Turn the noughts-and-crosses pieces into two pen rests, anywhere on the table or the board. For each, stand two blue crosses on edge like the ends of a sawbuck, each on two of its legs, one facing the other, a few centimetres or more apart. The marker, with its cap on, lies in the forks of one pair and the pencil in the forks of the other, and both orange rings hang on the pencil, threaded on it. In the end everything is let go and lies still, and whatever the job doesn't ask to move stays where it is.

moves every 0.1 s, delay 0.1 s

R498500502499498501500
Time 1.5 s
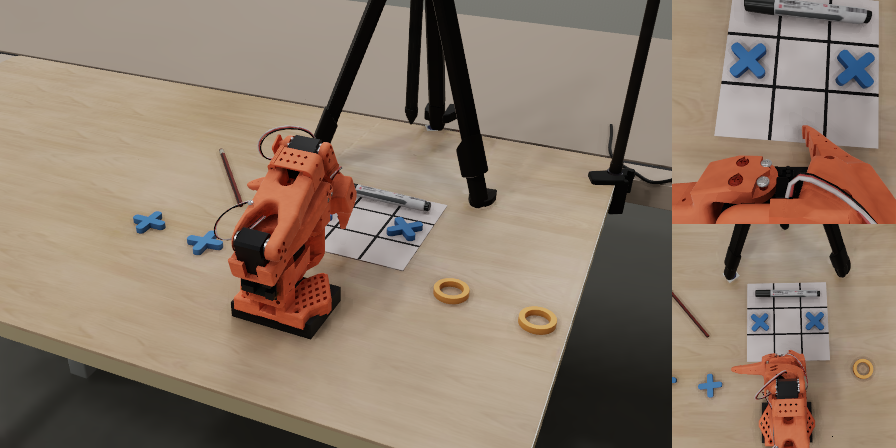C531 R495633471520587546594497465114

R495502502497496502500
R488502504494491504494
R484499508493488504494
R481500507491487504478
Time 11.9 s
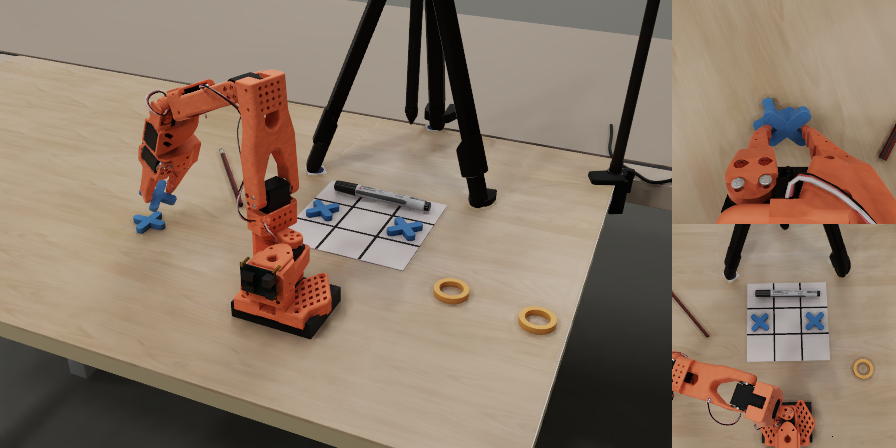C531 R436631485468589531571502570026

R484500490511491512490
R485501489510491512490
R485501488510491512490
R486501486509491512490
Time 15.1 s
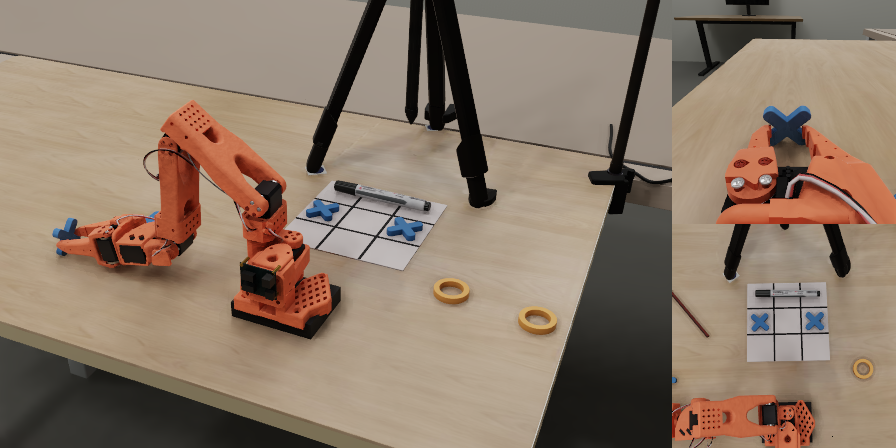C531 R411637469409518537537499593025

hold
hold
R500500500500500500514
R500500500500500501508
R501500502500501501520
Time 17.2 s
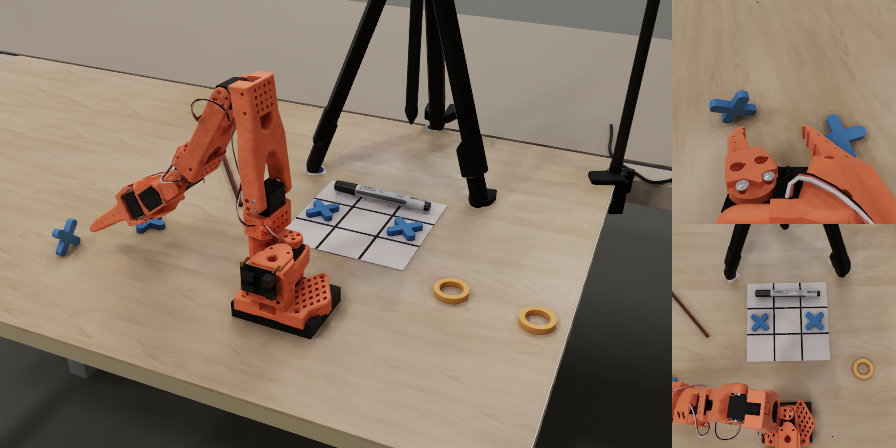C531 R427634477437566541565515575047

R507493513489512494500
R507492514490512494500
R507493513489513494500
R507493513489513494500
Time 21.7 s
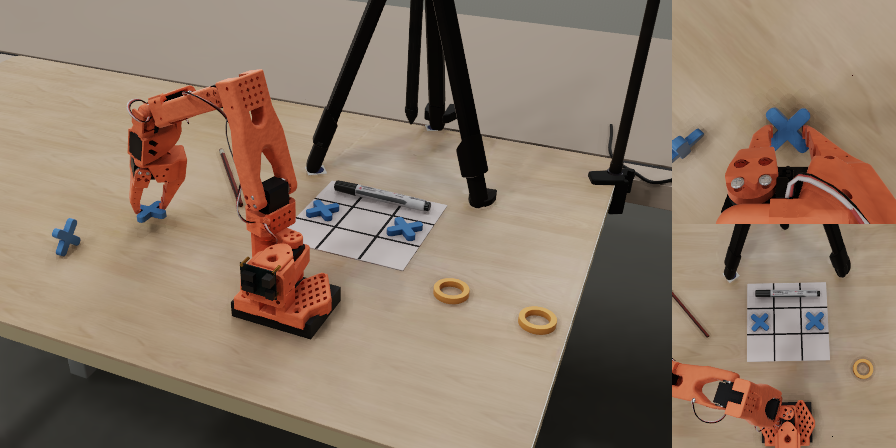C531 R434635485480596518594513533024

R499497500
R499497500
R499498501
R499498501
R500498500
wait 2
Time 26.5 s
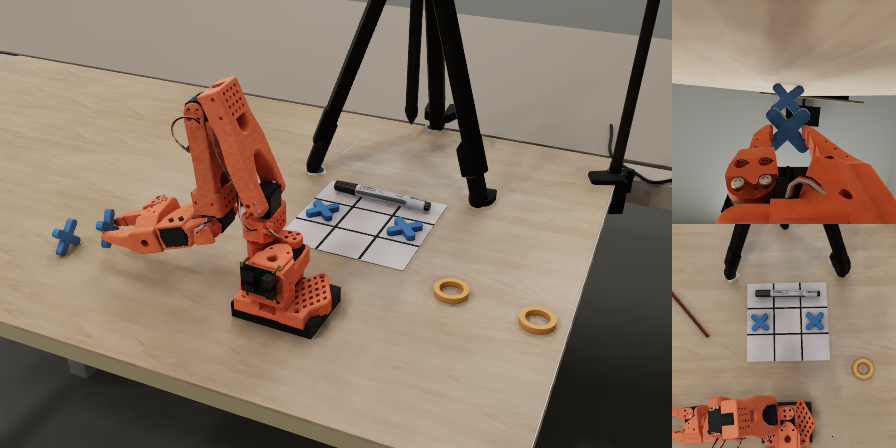C531 R427632465410530533468507406024

R498510500495501503490
R498508500497501503490
R499505500
R500505500
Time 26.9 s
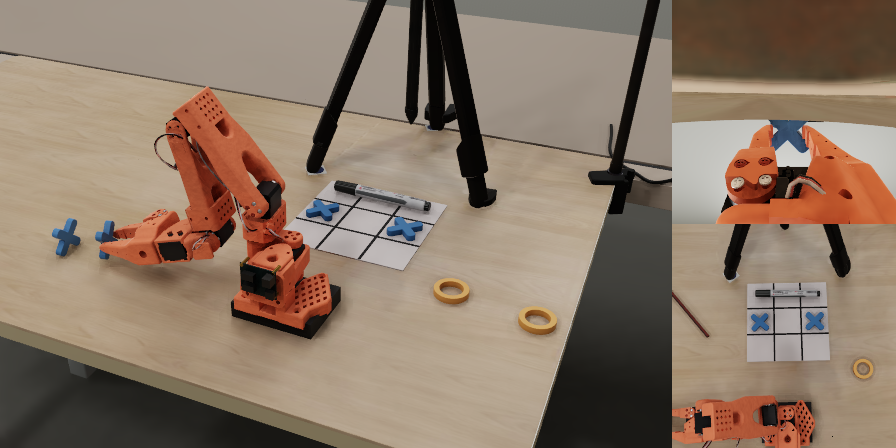C531 R426635465410529533466502406024

R499506500
R500508500
R500506500
R500503499
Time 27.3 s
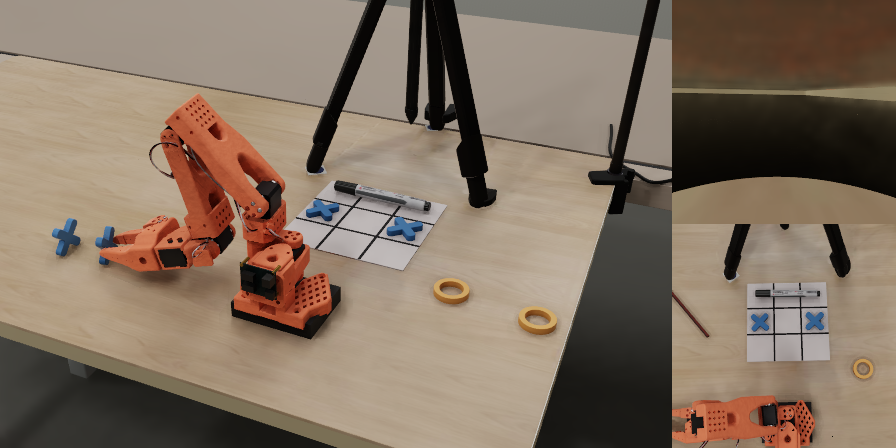C531 R425637466409527533466502406024

R501502499
R502503499
R502502499
R501502500
R501502500
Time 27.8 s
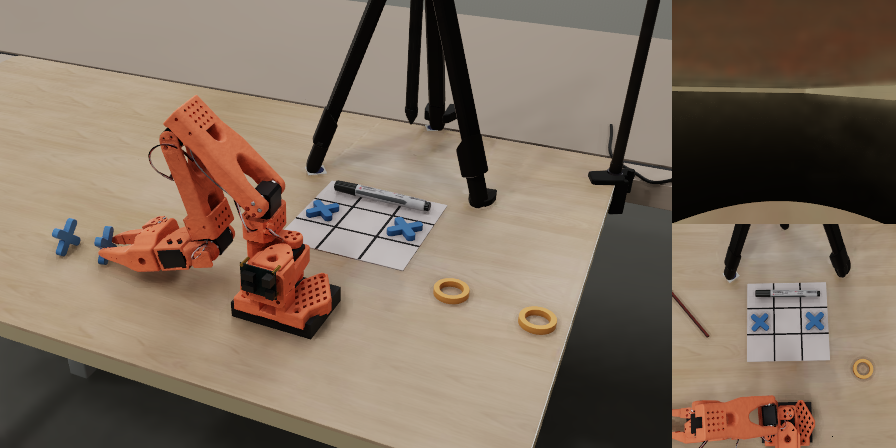C531 R425637466409526533466502406024

hold
hold
R501501500499500500514
R500501499499500500510
R500501498500499499521
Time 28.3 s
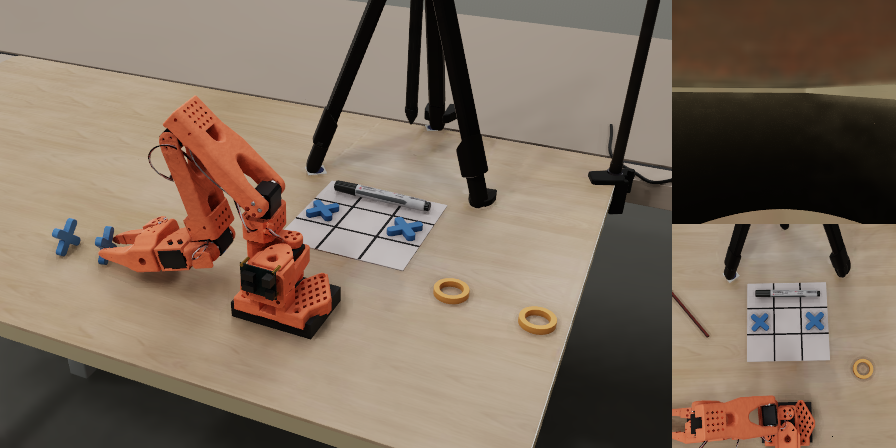C531 R425637465409526533466501406033

R499499497500498500515
R498499495500498501510
R497499494500497501500
R502499495500498499500
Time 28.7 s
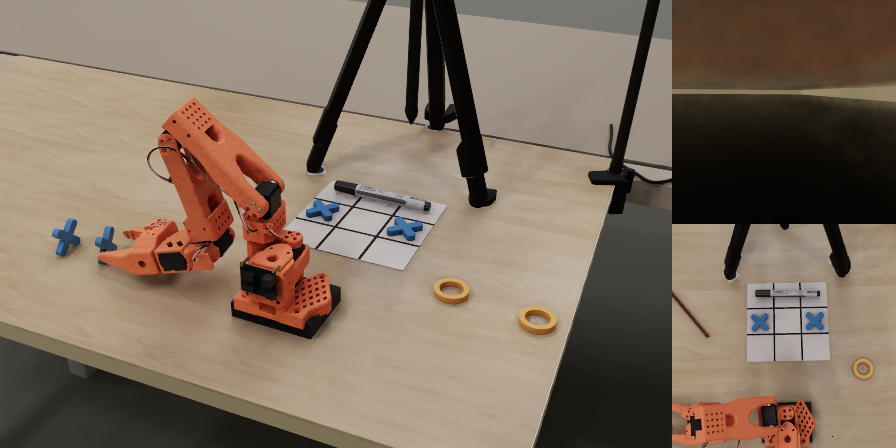C531 R425638464409527530469501405048

R505497496500499499500
R512494502501502497500
R518491506503504494500
R516489517507507492500
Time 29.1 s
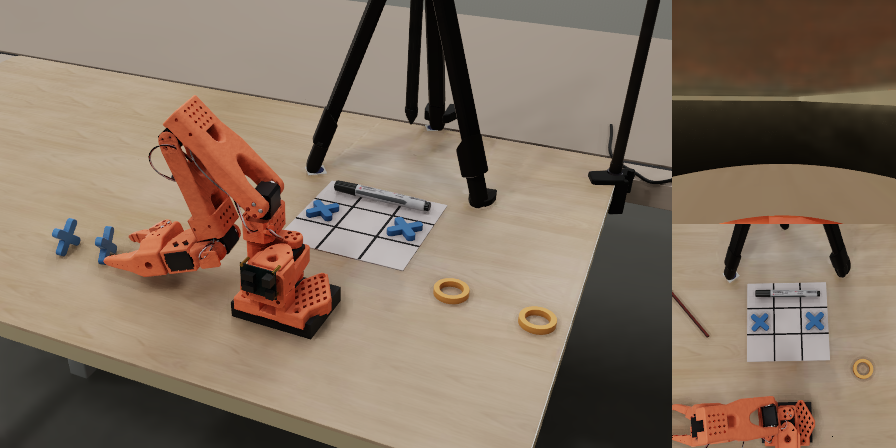C531 R429636463411533531468502405048

R512488528510510491500
R512489531508512490500
R513491530507511488500
R516492530506510487500
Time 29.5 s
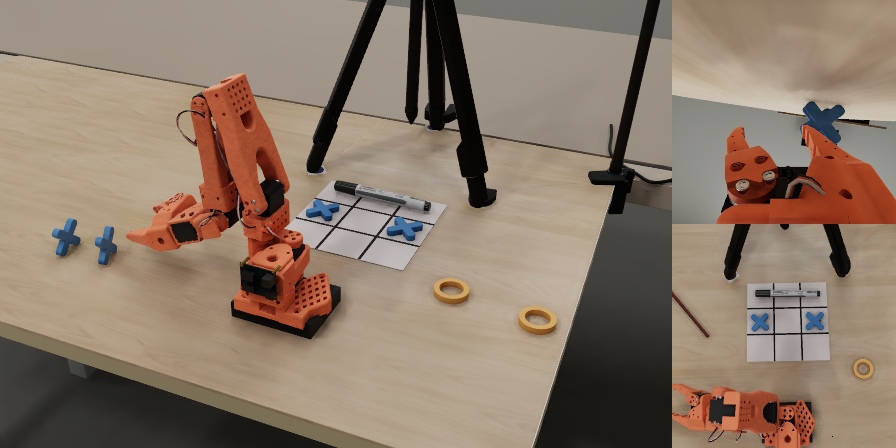C531 R435633474423544547457519412048

R518493530505510486500
R520494530504510486494
R520493530504509486494
R522493530503509486493
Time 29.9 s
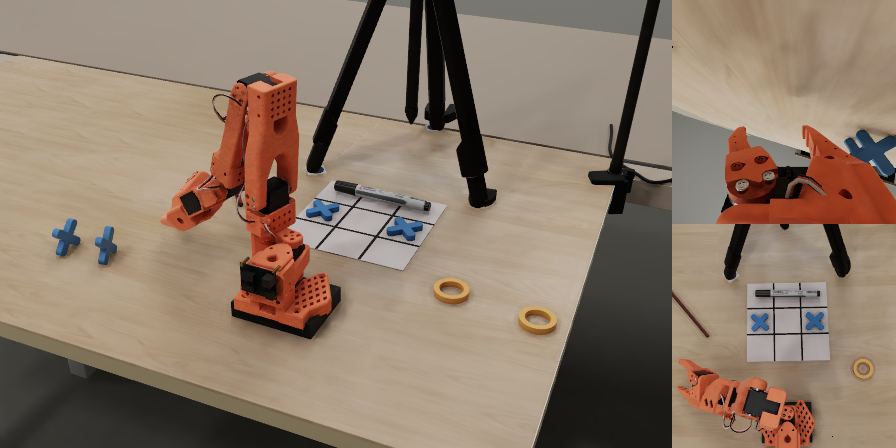C531 R445634485445562556454533418043

R524493529502509487500
R527494527500509486500
R528494526499508486500
R516493517501505493500
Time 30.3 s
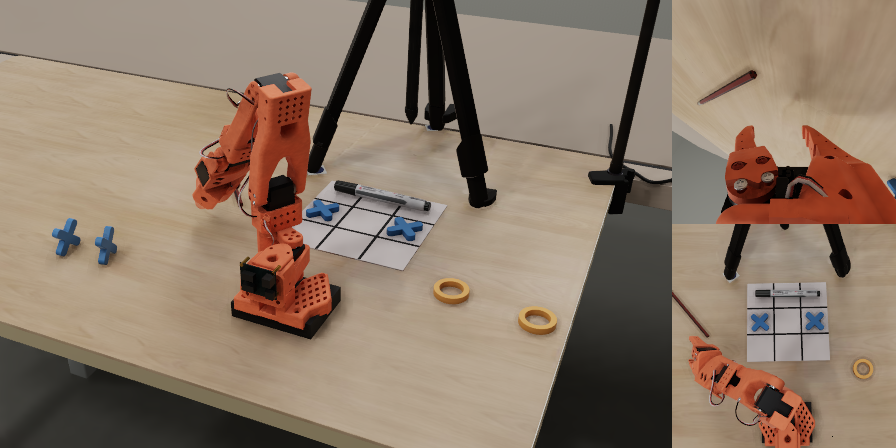C531 R456634495466574558454541421040

R518495514499505493500
R528496517496505489500
R520495514499504494500
R521497511497504493495
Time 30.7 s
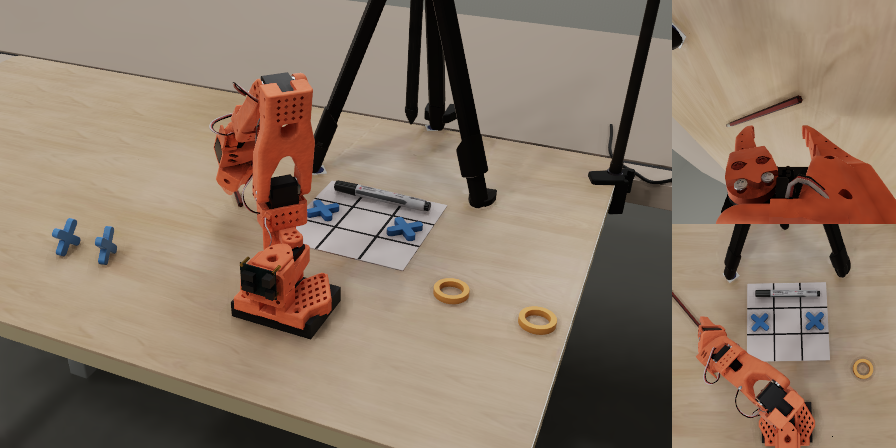C531 R464632499478579557453543423040

R530498513493505490495
R521496511497504494500
R522497508496504494500
R532498509492504492500
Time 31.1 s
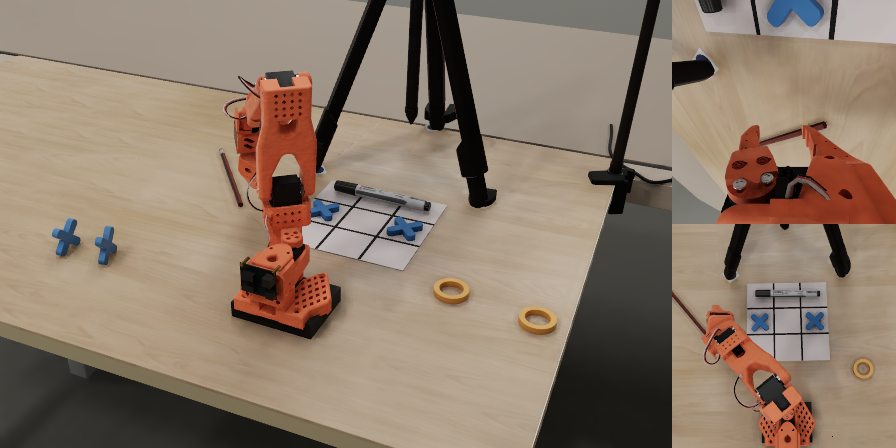C531 R474633502490587549455540420035

R523497508496504495500
R523497505495503496500
R533497505491503494500
R524496505496504496500
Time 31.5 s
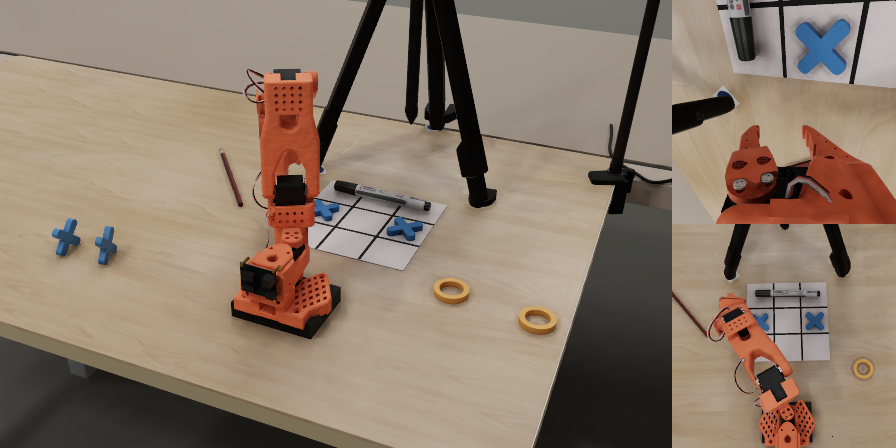C531 R485632504499592538455534417035

R524496502495503497500
R533497501490503496500
R525497502495503498500
R524497499495502498500
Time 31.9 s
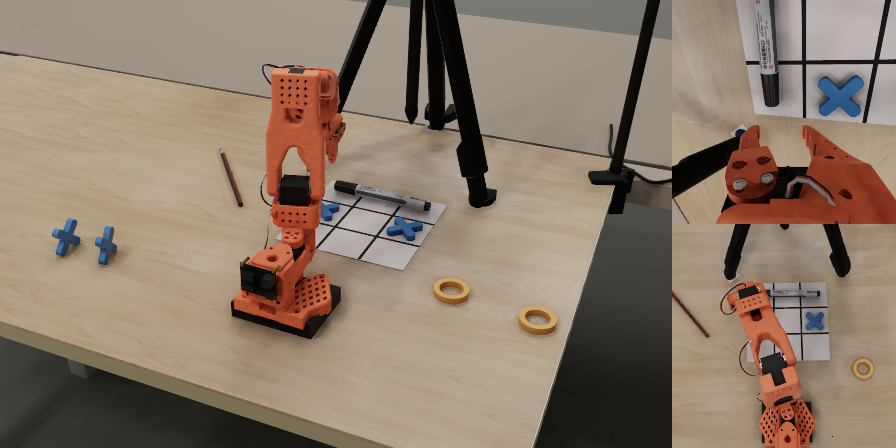C531 R495632504504596529453527416035

R532497497491502499500
R526497498494504499500
R521497497495502500500
R522497495494501500500
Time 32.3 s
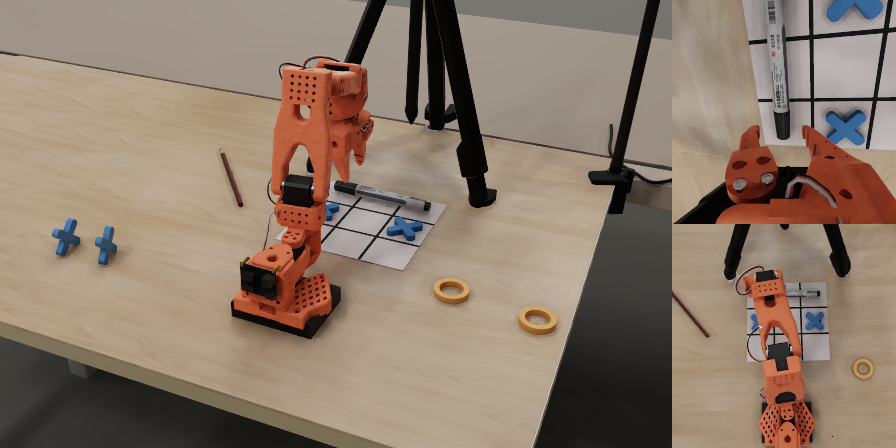C531 R504631502504599516452516414035

R522497495495502501500
R517498496496501501500
R513501498497500501500
R510504498496498501500
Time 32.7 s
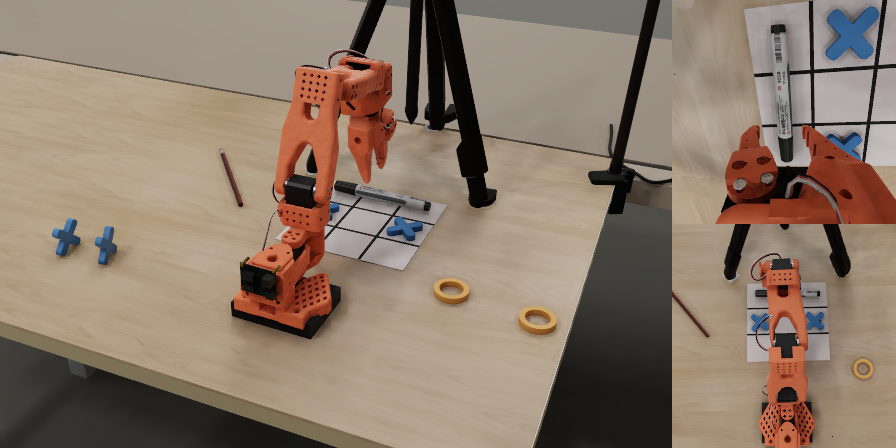C531 R511632500503600508451509413035

R508505498497497501500
R507504499498498501500
R507503499497498501500
R507503499498498501500
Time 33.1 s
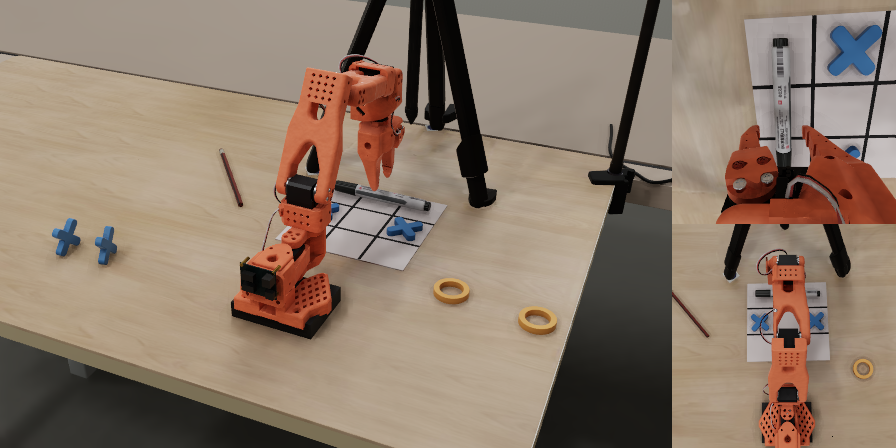C531 R513634499500600502454502411035

R507503498498498501500
R505501499
R503499500
R502498501
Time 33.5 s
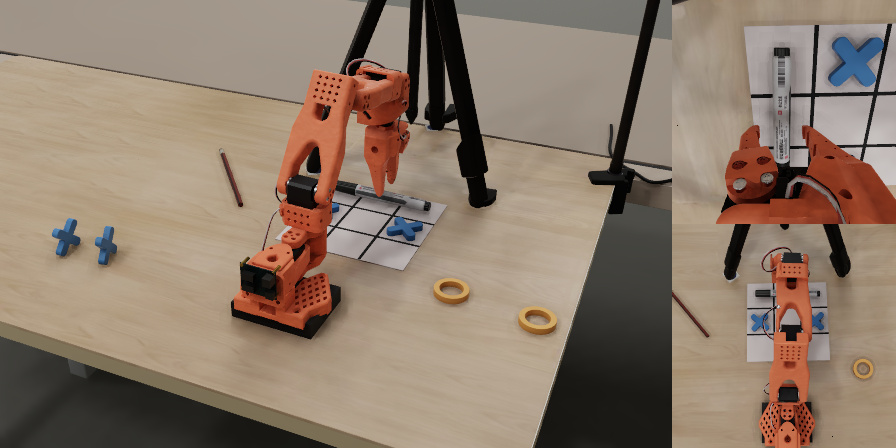C531 R514636499499600500456499410035

R503497501
R503498500
R502498500
R502498500
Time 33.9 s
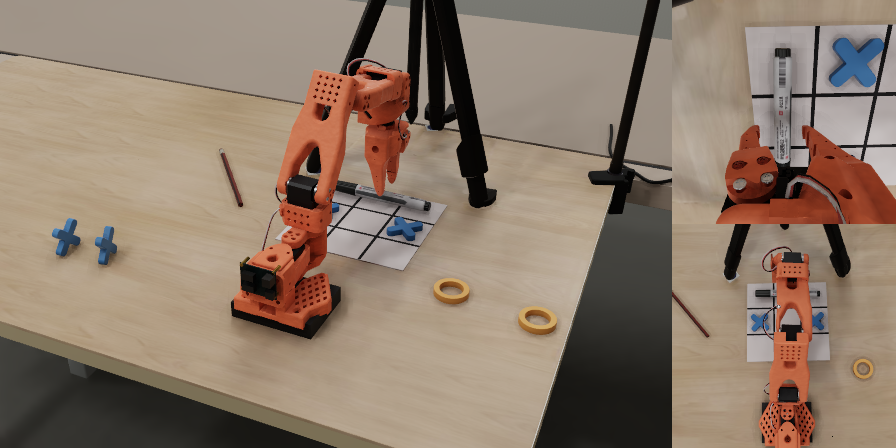C531 R514636499499600500456499410035

R501499500
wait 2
R501504500
R501509500
R500512499
R500515499
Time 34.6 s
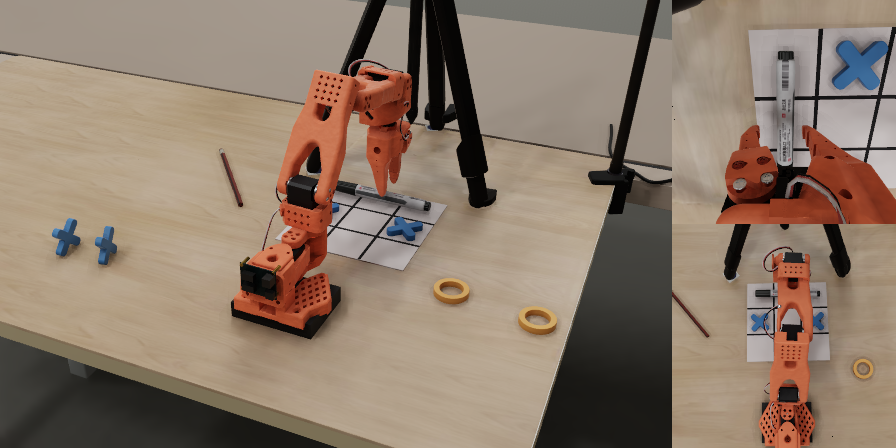C531 R515637499500600502456502410035

R500510500499501500488
R501503502500501500488
R502501504500501500480
R502501504499501500486
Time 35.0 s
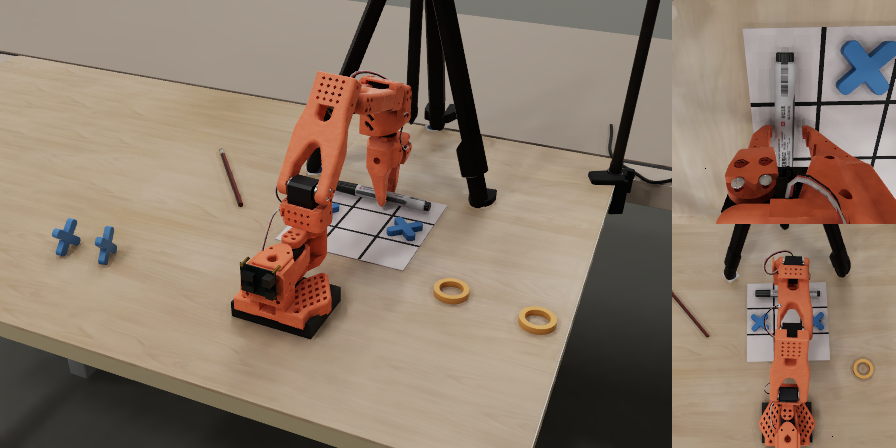C531 R515640500499600501456501410019

R502500503500500500487
R501501501500500500492
R500501500500501500492
R500501500500501500492
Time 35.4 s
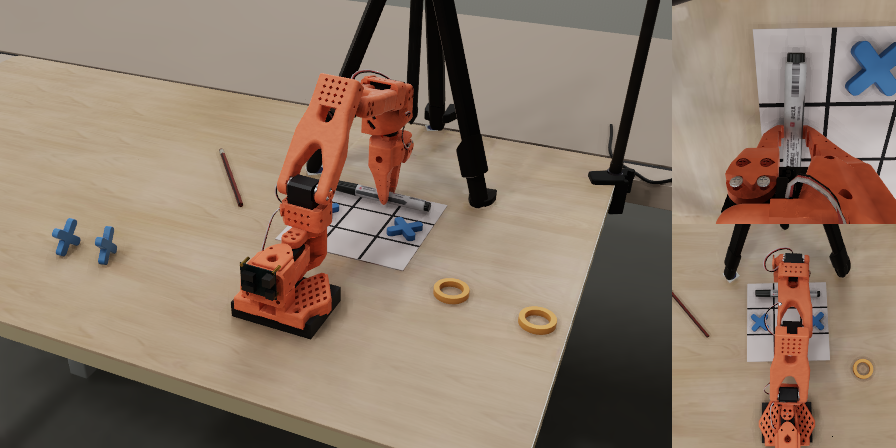C531 R516640501499600501456501410015

hold
R500496500
R500490500
R500482500
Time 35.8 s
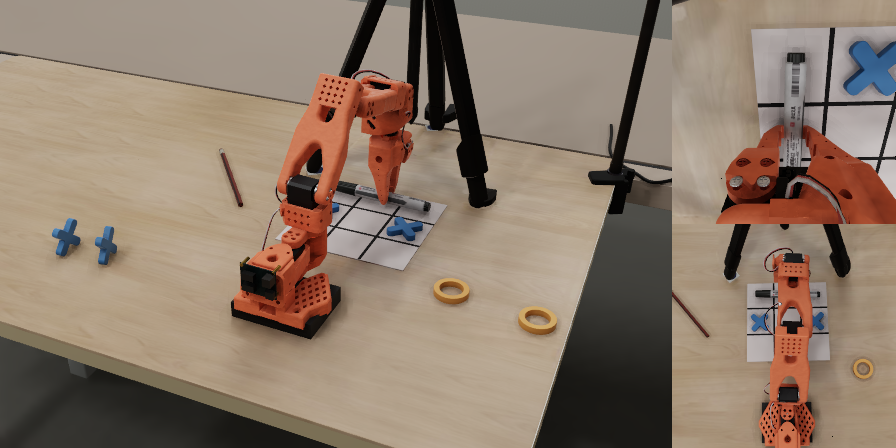C531 R515639500498600499456498410015

R501476502
R501483503
R501494502
R500498501
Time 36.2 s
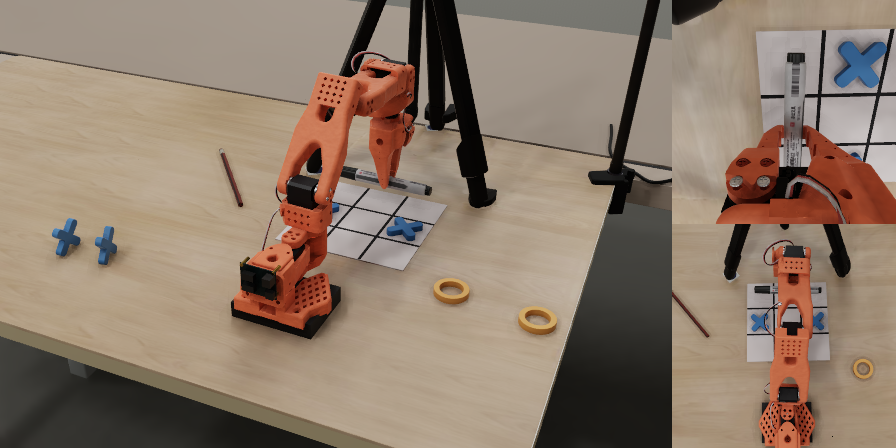C531 R516634500499600500456499410015

R500498501
R500498501
R500498501
hold
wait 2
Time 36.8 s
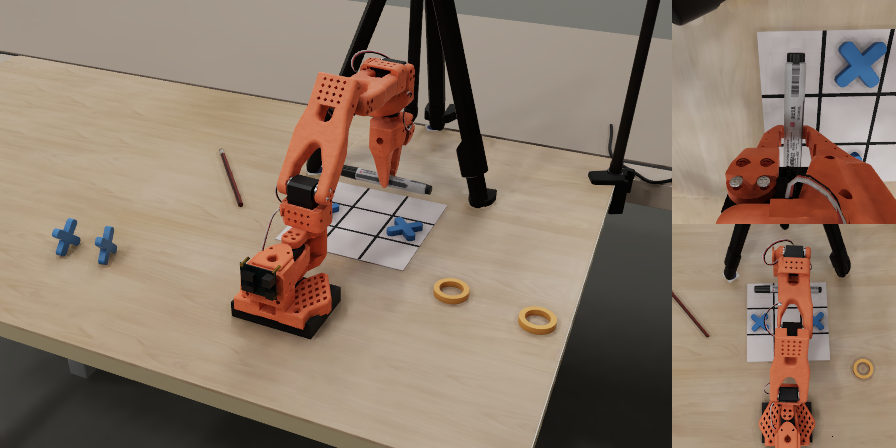C531 R516633500499600500456500410015

hold
R494499499
R488499499
R476499497500499500490
R466499496
R475498497
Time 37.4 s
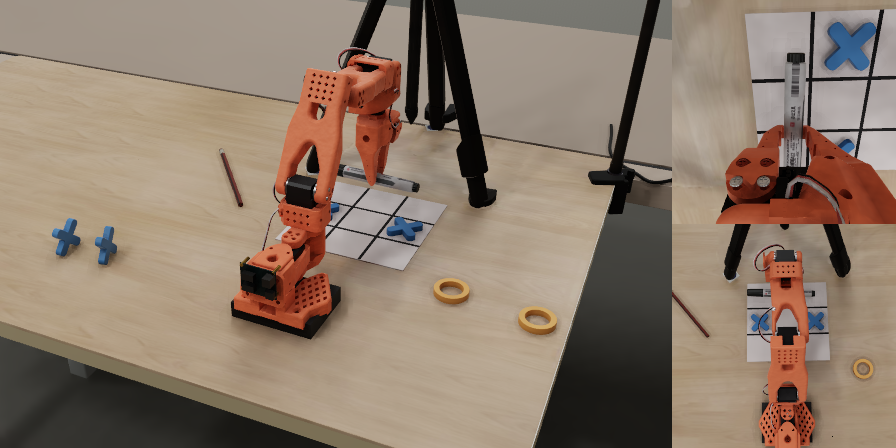C531 R507632499499600501456500410015

R476498499500498500490
R468499499
R476499499
R478499499500497500490
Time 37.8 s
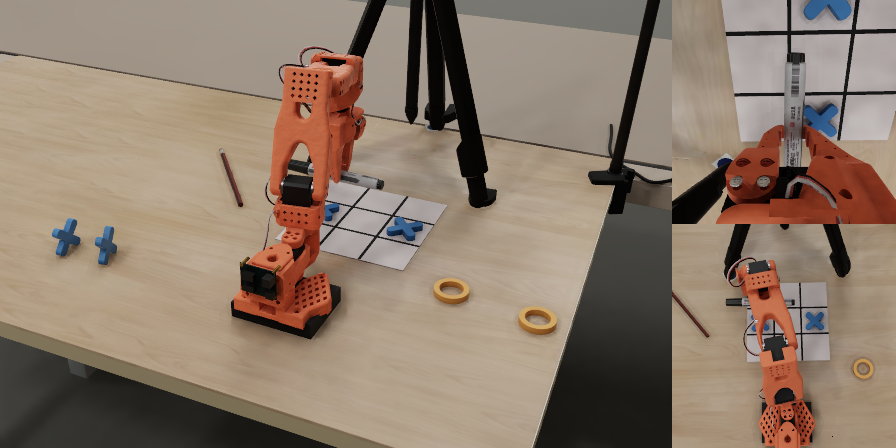C531 R497631499499600501458500409015

R469499500
R463498499
R465498499500497500490
R465498498500497500490
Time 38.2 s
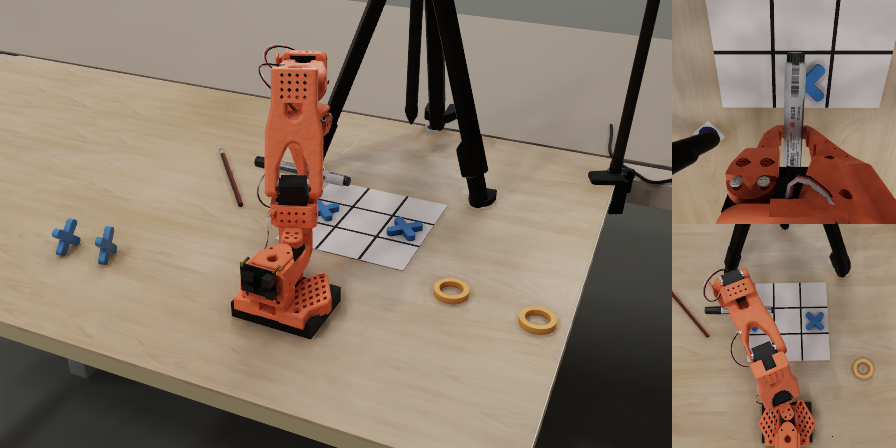C531 R485630500499600502459502409015

R465498496
R465497495500498500490
R465498494
R465497494500497500490
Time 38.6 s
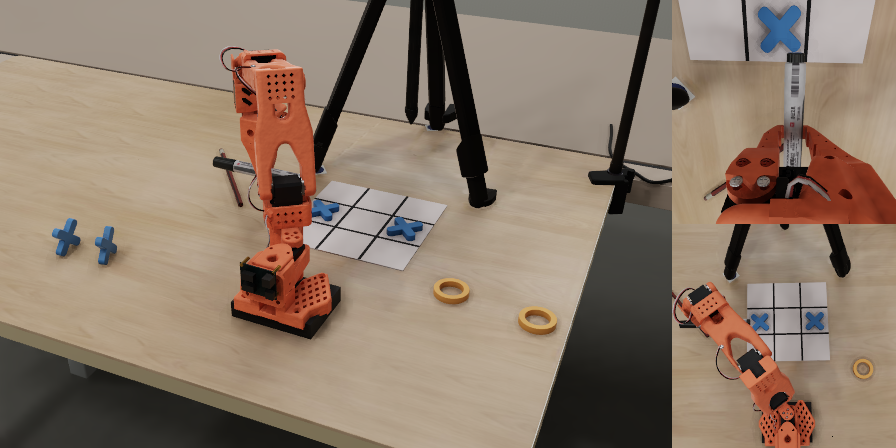C531 R470628499499600503460502409015

R465498492500497500490
R464498491
R465498489
R479500493
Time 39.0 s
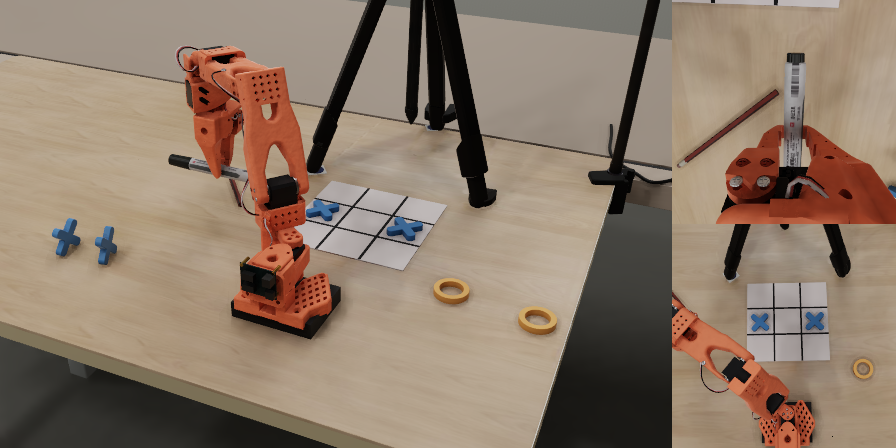C531 R456627496498600503461502408015

R479500492500498500490
R471499489
R477499491
R479500489499498500490
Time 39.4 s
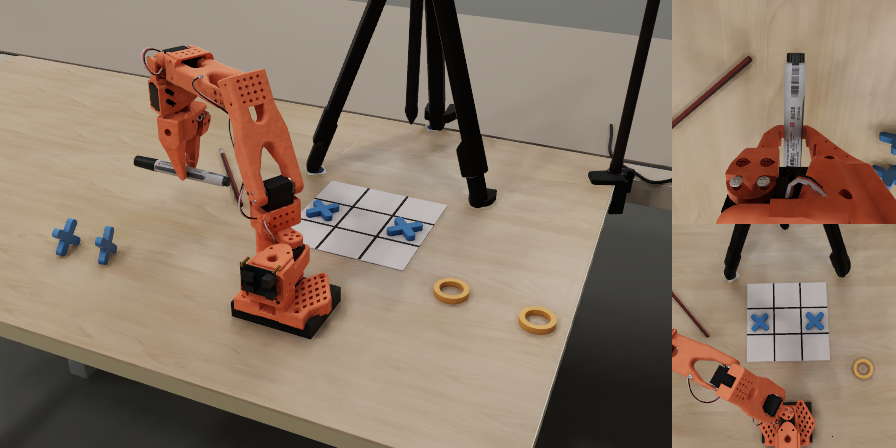C531 R447626493497600503463502407015

R472499485
R478500487
R479500486501498501490
R474499481502499503490
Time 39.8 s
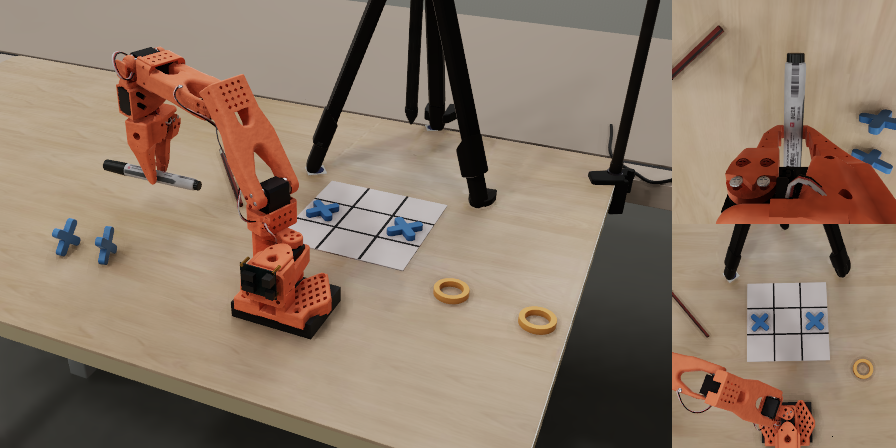C531 R437625488496600504462502407015

R479500483501498502490
R482500482501498502490
R479499476501499503490
R482499479500498502490
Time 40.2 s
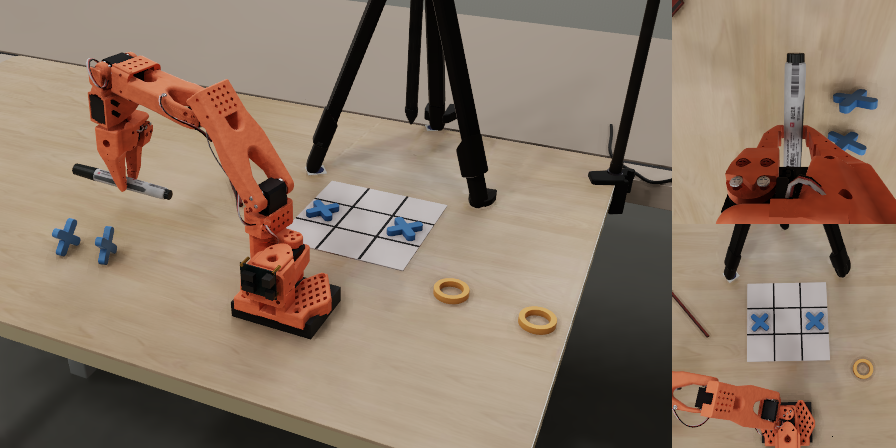C531 R428625480492600505464502407015

R487501481
R488502479499500501490
R489502478
R492502484
